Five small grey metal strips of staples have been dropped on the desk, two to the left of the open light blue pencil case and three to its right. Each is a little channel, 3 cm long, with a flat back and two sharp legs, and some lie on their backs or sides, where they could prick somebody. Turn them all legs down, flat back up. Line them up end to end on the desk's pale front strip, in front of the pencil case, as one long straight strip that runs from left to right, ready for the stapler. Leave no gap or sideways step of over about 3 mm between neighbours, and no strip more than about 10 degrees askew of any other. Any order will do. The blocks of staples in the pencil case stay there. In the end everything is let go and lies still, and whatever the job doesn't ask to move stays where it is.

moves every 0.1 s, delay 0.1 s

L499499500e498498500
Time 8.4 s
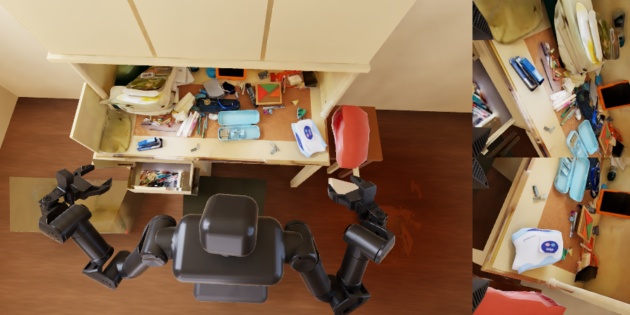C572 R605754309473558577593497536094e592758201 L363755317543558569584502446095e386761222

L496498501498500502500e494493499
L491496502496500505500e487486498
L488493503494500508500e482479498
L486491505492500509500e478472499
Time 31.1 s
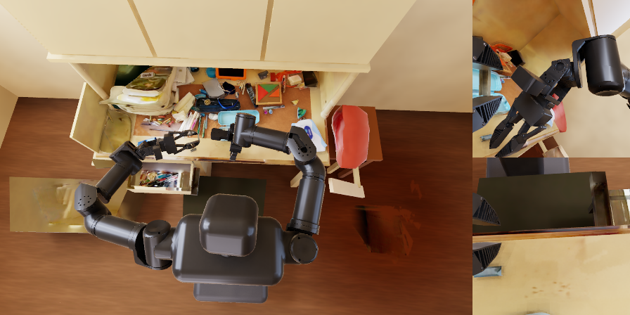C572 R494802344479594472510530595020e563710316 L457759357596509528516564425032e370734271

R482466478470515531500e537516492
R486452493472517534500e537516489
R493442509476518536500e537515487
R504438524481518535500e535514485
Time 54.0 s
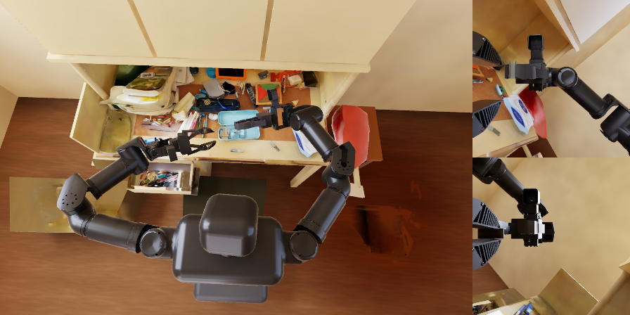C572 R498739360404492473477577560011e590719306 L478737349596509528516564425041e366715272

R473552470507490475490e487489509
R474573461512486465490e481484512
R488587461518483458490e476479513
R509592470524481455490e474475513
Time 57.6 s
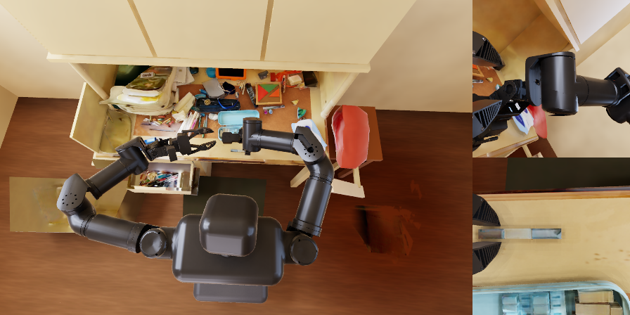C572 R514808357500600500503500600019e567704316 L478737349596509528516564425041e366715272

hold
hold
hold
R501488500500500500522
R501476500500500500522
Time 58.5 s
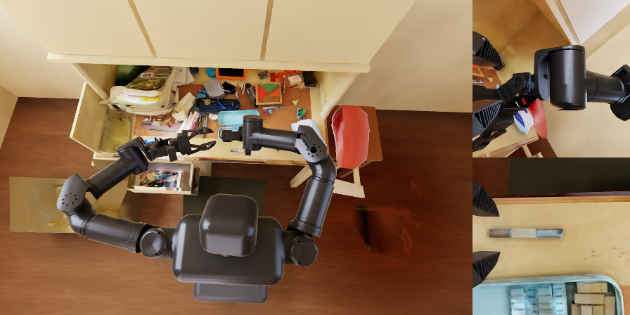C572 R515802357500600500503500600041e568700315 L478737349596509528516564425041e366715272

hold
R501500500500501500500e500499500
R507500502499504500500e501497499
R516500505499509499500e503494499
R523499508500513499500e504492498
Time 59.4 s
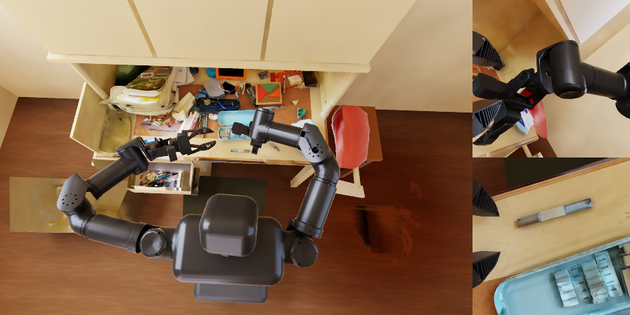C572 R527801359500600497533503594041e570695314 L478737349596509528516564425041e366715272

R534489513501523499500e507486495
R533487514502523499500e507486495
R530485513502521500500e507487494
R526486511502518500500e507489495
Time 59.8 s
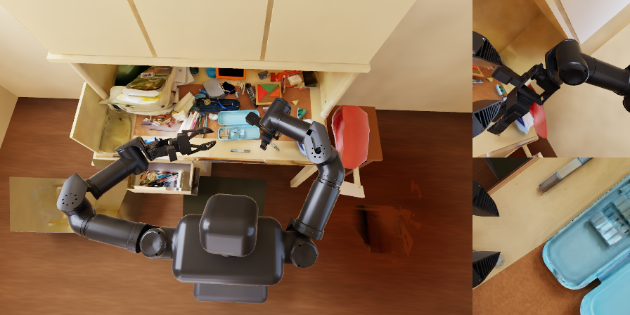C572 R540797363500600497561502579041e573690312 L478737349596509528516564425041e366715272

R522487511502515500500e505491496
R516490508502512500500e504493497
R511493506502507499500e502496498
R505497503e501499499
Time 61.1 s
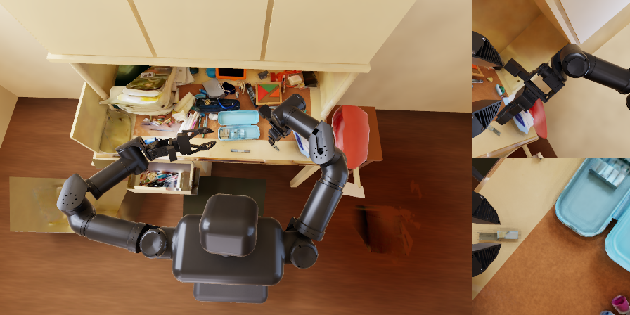C572 R548796366499600500578501563022e575689311 L478737349596509528516564425041e366715272

R501510500
R501513501501501499500
R501516500
R500516500500501500500
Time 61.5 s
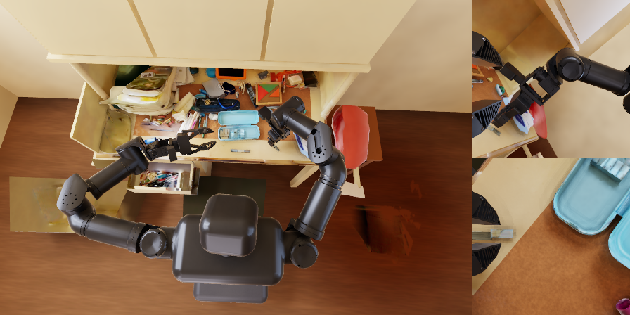C572 R548801366500600500578500562021e575692311 L478737349596509528516564425041e366715272

R500510501
R500509500
R499510500
R500510499
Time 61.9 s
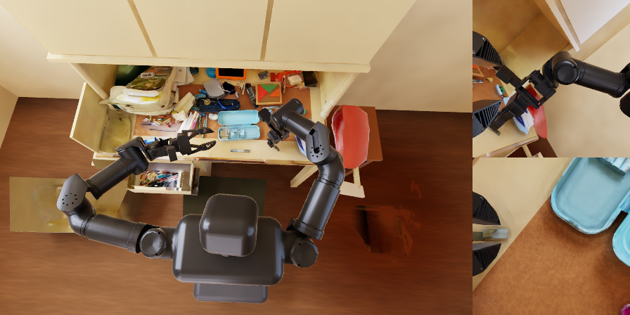C572 R548805366500600500579500561021e574694312 L478737349596509528516564425041e366715272

R501507500
R501504501
R500503501
R500502501500500500485
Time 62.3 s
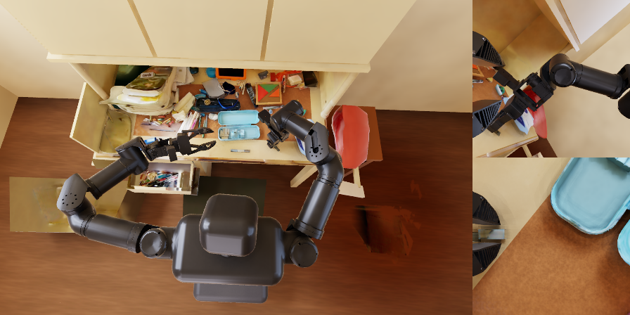C572 R548808366500600500579500561021e574696313 L478737349596509528516564425041e366715272

R500501500500500500485
R500500500500500500490
hold
hold
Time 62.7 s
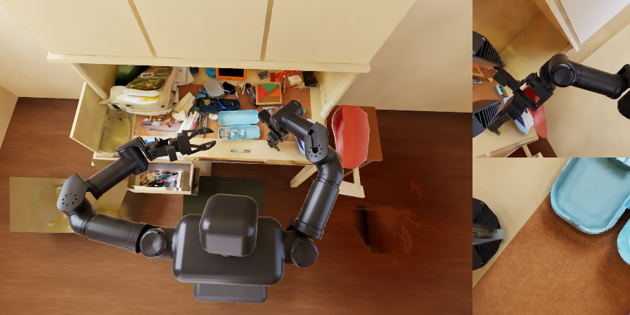C572 R548808366500600500579500561011e574696313 L478737349596509528516564425041e366715272

hold
R500493500
R500486500
R500476500
R499471500
R499480502
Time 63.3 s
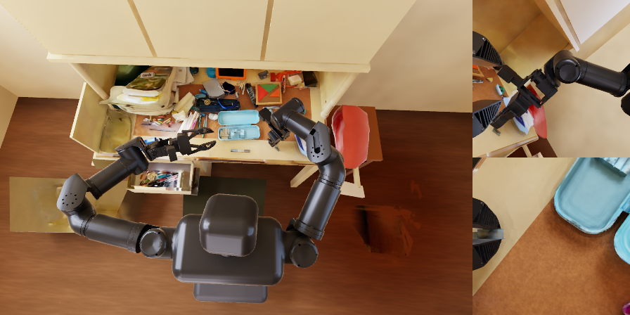C572 R549801366500600500579500561011e574693312 L478737349596509528516564425041e366715272

R499493501
hold
hold
hold
R500500499500499500490e499500500
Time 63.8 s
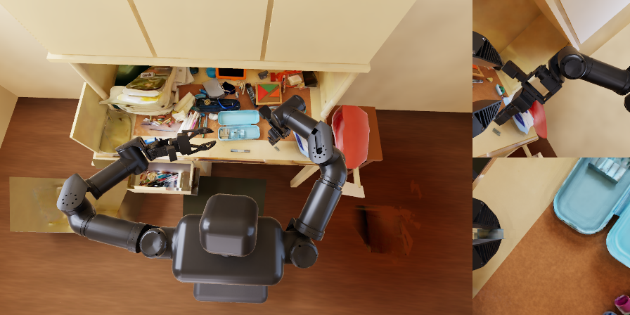C572 R548798366500600500579500561011e575690311 L478737349596509528516564425041e366715272

R497502497499496500490e500502501
R494504495499493500490e500504501
R489507491498489501490e501505501
R487508489498486501490e501506501
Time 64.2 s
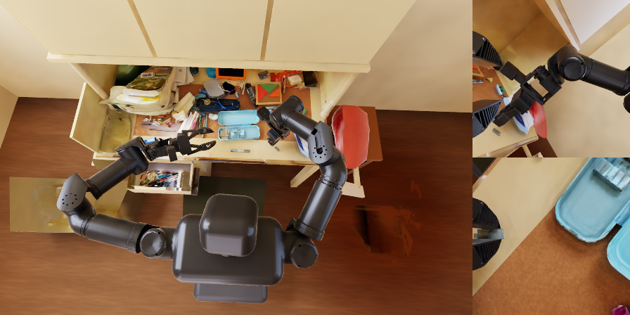C572 R547799365500600499574500567011e575691311 L478737349596509528516564425041e366715272

R484508488498484501490e501507501
R482508488498482501490e501508502
R480507488498481501490e502509501
R479505488498481502490e502509501
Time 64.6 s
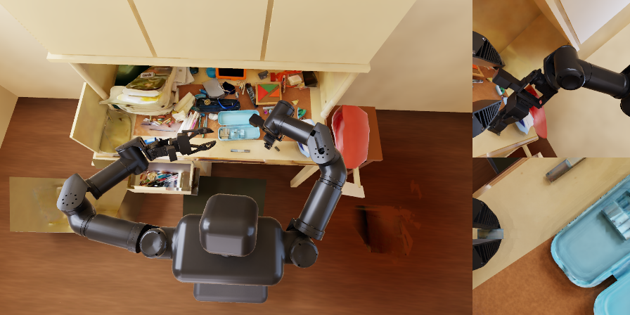C572 R541802362500600497556502583011e576694312 L478737349596509528516564425041e366715272

R478502489498480502490e503509501
R478500491500480501490e503509501
R477498491501482501490e502508501
R479497492500483501490e503508500
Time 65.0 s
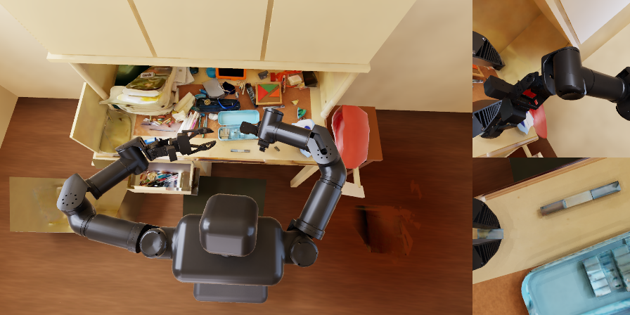C572 R533802359500600497530503595011e577697312 L478737349596509528516564425041e366715272

R481496494501484501490e502508500
R483495495502487501490e502506500
R485495496501489501490e502505500
R488496497501492500490e501504500
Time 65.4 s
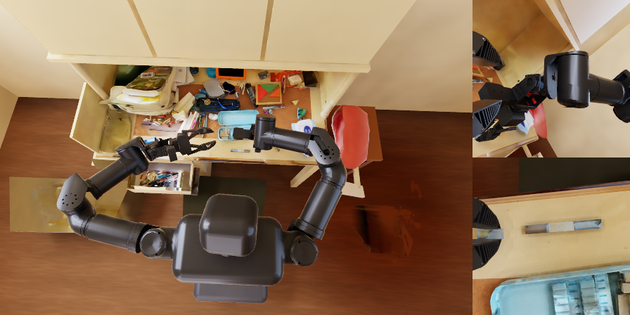C572 R526800357500600499509501600011e578700312 L478737349596509528516564425041e366715272

R493498497501496500490e500503500
R496499498e501501500
hold
hold
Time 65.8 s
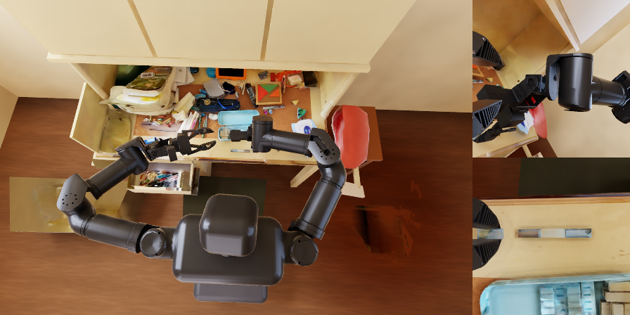C572 R524800357500600500504500600011e578701312 L478737349596509528516564425041e366715272

hold
hold
R500506500
R501512500
R501514500
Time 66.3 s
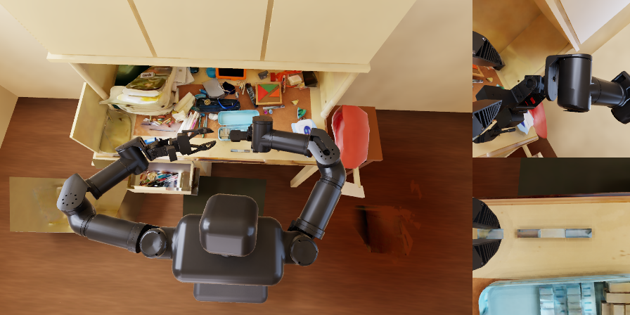C572 R524801357500600500504500600011e578702312 L478737349596509528516564425041e366715272

R501512500
R500511500
R500510500
R500508500
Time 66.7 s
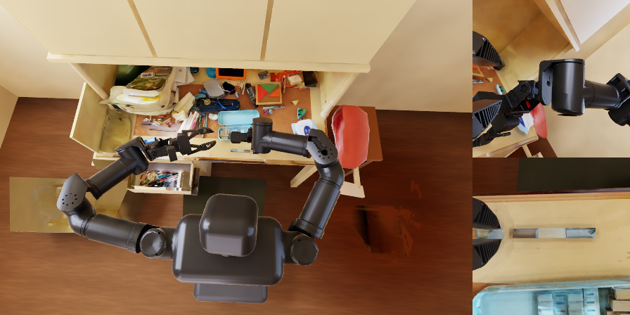C572 R524806357500600500504500600011e577704313 L478737349596509528516564425041e366715272

R499505500
R499503500
R498502500
R497502501
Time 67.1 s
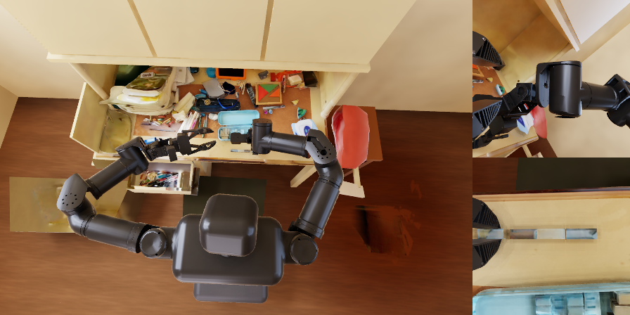C572 R524807357500600500504500600011e577706313 L478737349596509528516564425041e366715272

R496501500
R496500500
R497500500
R498500500
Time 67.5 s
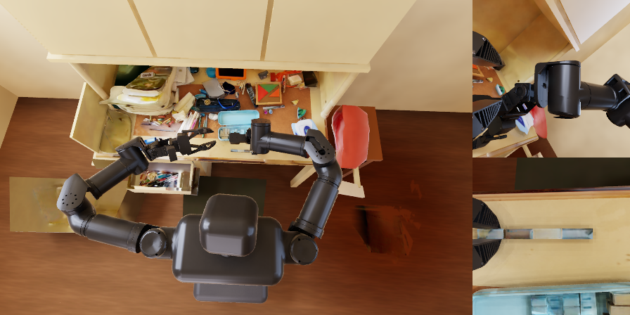C572 R523808357500600500504500600011e576706313 L478737349596509528516564425041e366715272

hold
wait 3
R499500500500500500514
R499500500500500500510
R500500500500500500508
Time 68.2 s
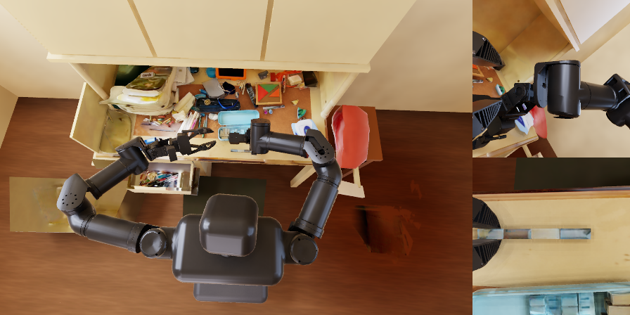C572 R523808357500600500504500600015e576706313 L478737349596509528516564425041e366715272

hold
hold
hold
hold
R500488500500500500522
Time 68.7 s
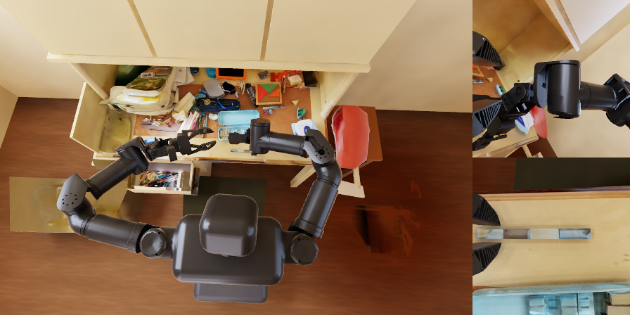C572 R523808357500600500504500600020e576705313 L478737349596509528516564425041e366715272

R500476500500500500522
R499481502500499501516
R499493501500499501506
hold
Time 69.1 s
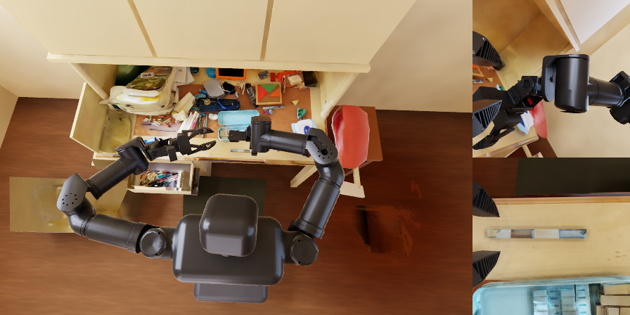C572 R522802357500600500503500600040e576702313 L478737349596509528516564425041e366715272

hold
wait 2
R499500502e501501500
R495499506501497504500e505504499
R490497510501494508500e513508496
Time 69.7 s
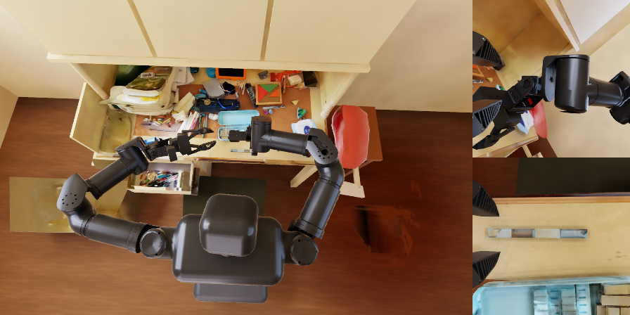C572 R522801358499600500502500600041e578703312 L478737349596509528516564425041e366715272

R490495512501491511500e519512494
R491493512501488512500e522514492
R501492512501486510500e525516489
R510492510502484507500e527517487
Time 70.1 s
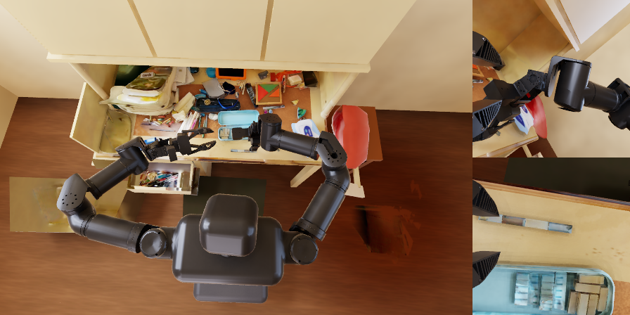C572 R519799363484599501486496599041e585707309 L478737349596509528516564425041e366715272

R522494506503483503500e528517484
R533496501503482499500e528516482
R543500498502483496500e527515481
R549503495502484492500e524513481
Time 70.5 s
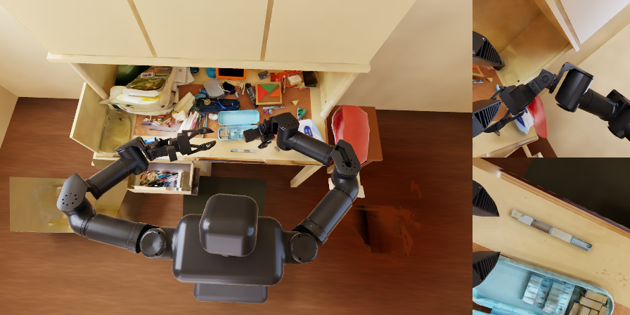C572 R530796365482598501460492591041e596713302 L478737349596509528516564425041e366715272

R552505494501486490500e521510482
R547504493500489490500e517508484
R539503495500493491500e513505488
R523502497500496495500e507503492
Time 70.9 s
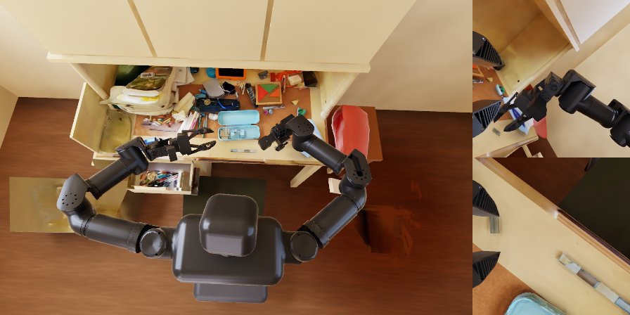C572 R550798361497600500442498581041e604717295 L478737349596509528516564425041e366715272

R509501499e503501497
hold
hold
hold
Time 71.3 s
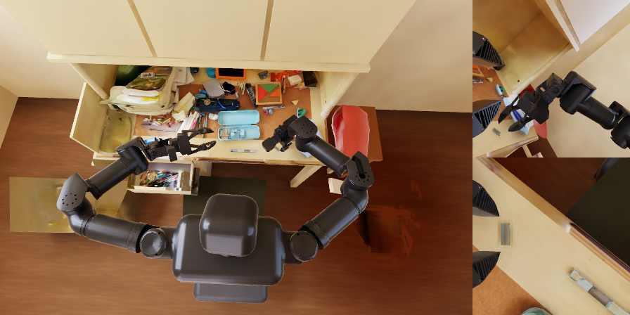C572 R554798361500600500440500580041e606718294 L478737349596509528516564425041e366715272

hold
R500506500
R500512500
R499516499
R499516499
R499513499
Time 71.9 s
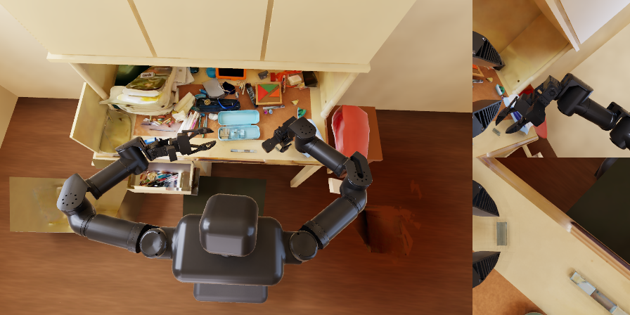C572 R554802361500600500440500580041e605719294 L478737349596509528516564425041e366715272

R500511499
R499511500
R499510500
R499508499
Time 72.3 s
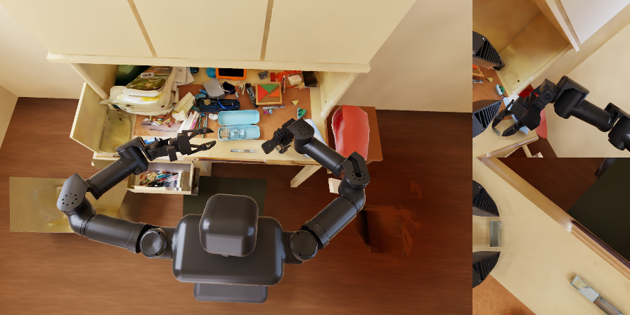C572 R554807361500600500440500580041e604721294 L478737349596509528516564425041e366715272

R499505499
R499503499
R499501500500499500482
R499501500500499500482
